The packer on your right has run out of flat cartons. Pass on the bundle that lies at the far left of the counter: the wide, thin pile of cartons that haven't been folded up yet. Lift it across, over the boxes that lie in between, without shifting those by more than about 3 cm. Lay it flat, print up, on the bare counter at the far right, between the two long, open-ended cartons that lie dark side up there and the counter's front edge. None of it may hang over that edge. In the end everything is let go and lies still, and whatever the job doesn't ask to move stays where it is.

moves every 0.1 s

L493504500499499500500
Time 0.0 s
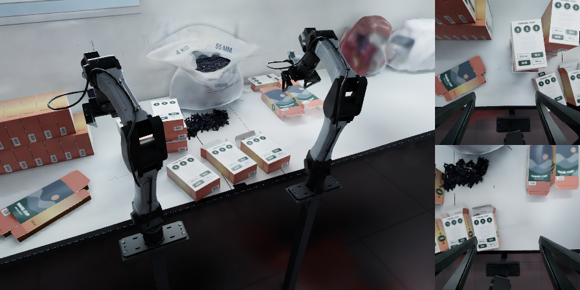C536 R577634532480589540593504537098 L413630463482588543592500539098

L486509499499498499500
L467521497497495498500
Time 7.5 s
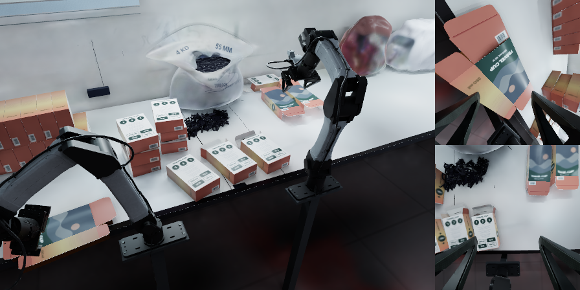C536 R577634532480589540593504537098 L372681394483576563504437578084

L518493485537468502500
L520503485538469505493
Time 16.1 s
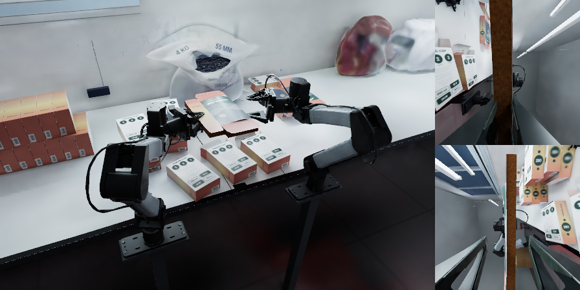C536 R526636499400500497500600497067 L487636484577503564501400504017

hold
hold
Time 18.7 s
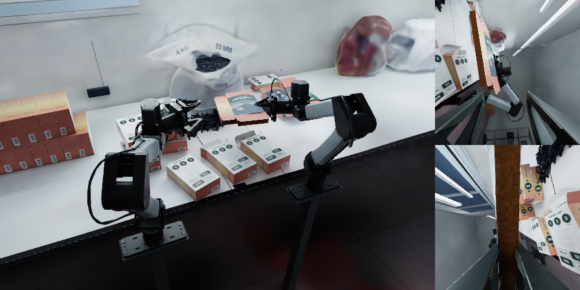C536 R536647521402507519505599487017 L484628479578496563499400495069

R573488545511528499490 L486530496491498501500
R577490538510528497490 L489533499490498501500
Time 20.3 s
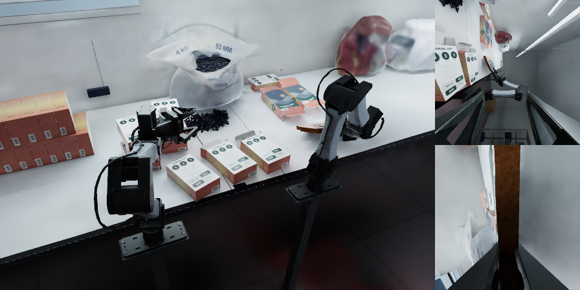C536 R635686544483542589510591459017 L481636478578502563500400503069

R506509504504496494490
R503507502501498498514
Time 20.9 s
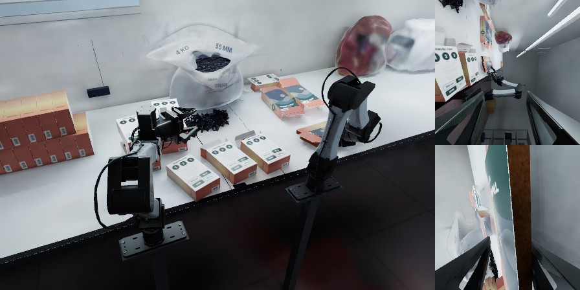C536 R635695543484552584513586450062 L481636478577502563500400503069

R510492500494499492519
R516488493495498490513
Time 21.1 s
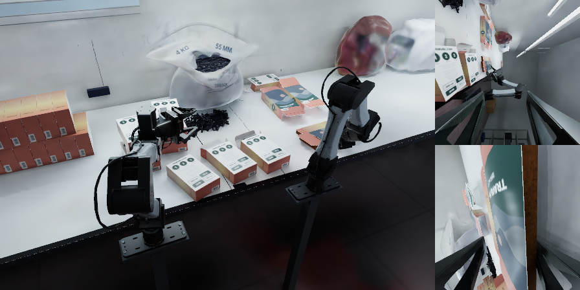C536 R634696542482556581514582445076 L481636478577502563500400503069

R520489484495499489505
R524481477497500490500
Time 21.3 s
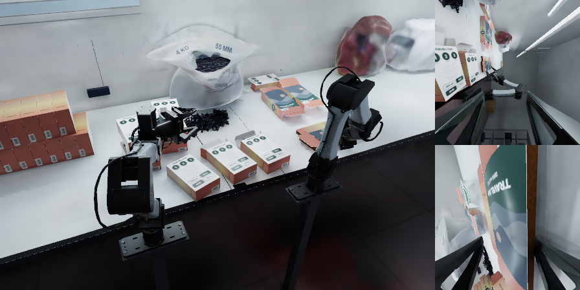C536 R635696539482561577517579441080 L481636478577502563500400503069

R527472474499502491500
R526456479501501490500
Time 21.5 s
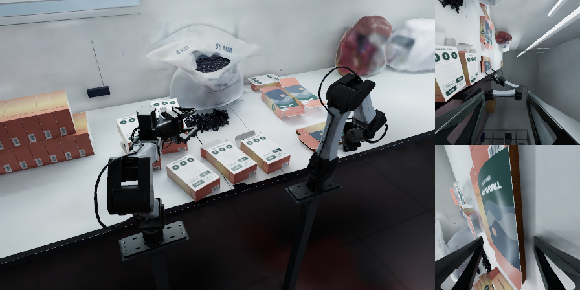C536 R636695533482566573515575436080 L480636478577502563500400503069

R525441486503500488500
R522443492505499488500
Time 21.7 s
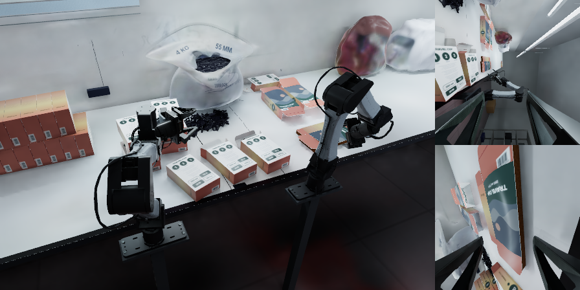C536 R638688530483568572518574435080 L480636478577502563500400503069

R519452495505500489500
R514469498505501493500
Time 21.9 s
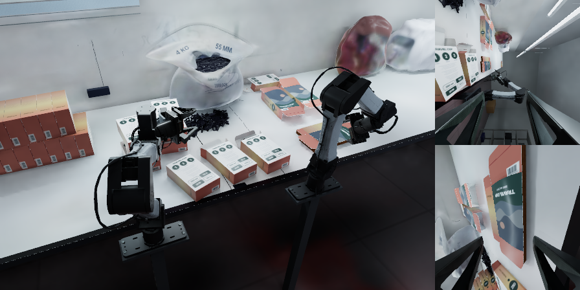C536 R640683530485568572522573435080 L480636478577502563500400503069

R512478500505501495500
R511482500505502496500
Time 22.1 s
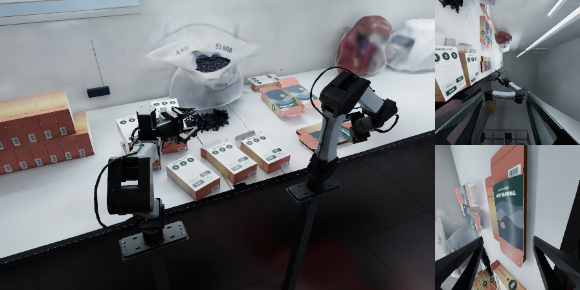C536 R640682529485568571523573435080 L480636478577502563500400503069

R510483501505502496500
R510483501505503497500
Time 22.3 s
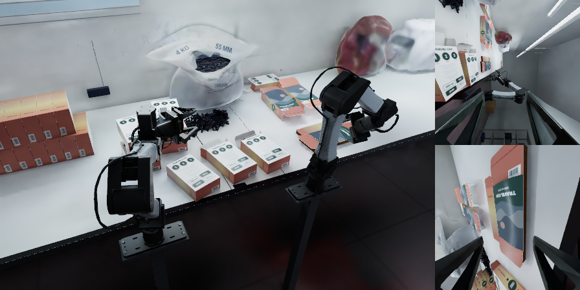C536 R640682529485568571523573435080 L480636478577502563500400503069

R510483501505503497500
R508484501505502497500
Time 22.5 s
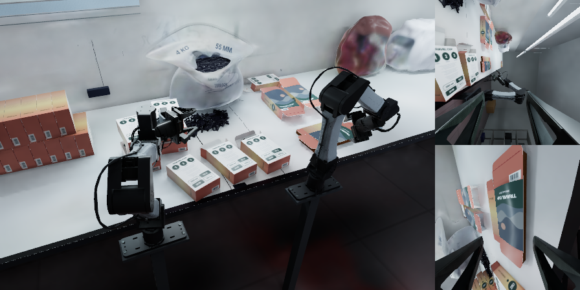C536 R642680529488568573524573436080 L480636478577502563500400503069

R504488502504501499500
R501493502503500500500
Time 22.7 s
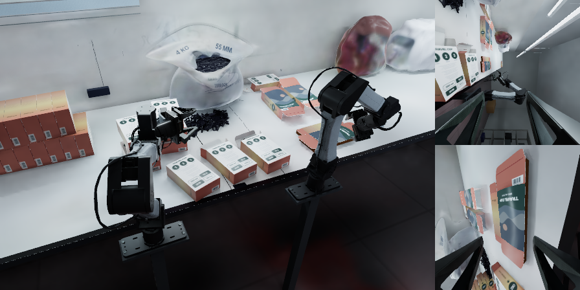C536 R643678529489567574525574437080 L480636478577502563500400503069

R500497502
hold
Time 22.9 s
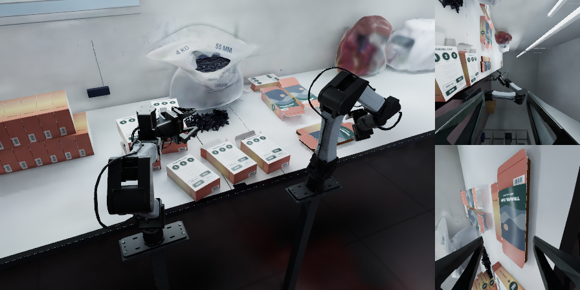C536 R643678529488566574524574438080 L480636478577502563500400503069

hold
hold
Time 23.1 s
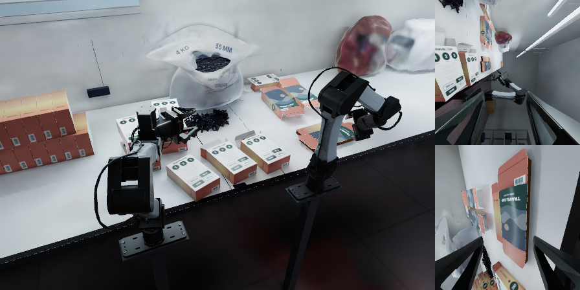C536 R642678530488565575524575438080 L480636478577502563500400503069

hold
hold
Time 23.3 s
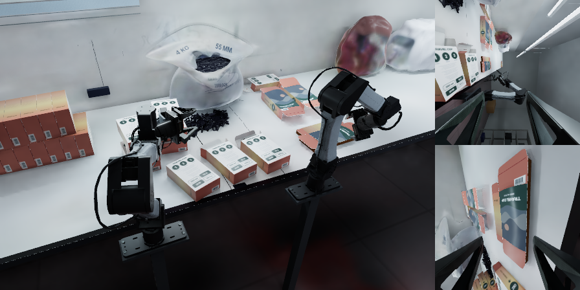C536 R643678530488565575524575438080 L480636478577502563500400503069

hold
hold
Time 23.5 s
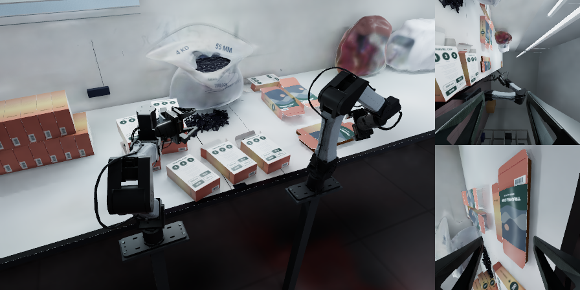C536 R643678530488565575524575438080 L480636478577502563500400503069

hold
hold
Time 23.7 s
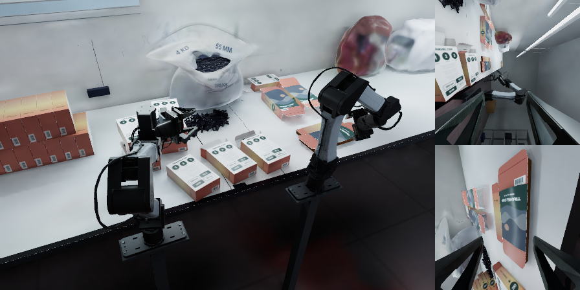C536 R643678530488565575524575438080 L480636478577502563500400503069

hold
hold
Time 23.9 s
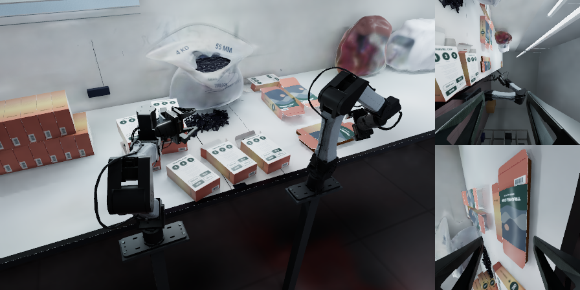C536 R643678530488565575524575438080 L480636478577502563500400503069

hold
hold
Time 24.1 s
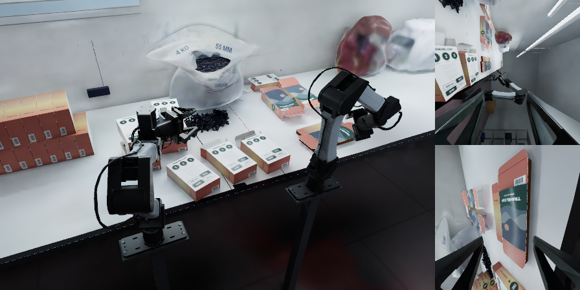C536 R643678530488565575524575438080 L480636478577502563500400503069

hold
hold
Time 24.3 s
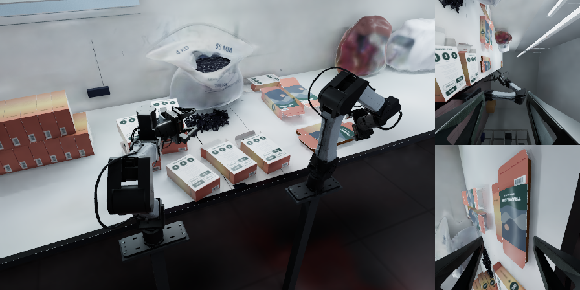C536 R643678530488565575524575438080 L480636478577502563500400503069

done
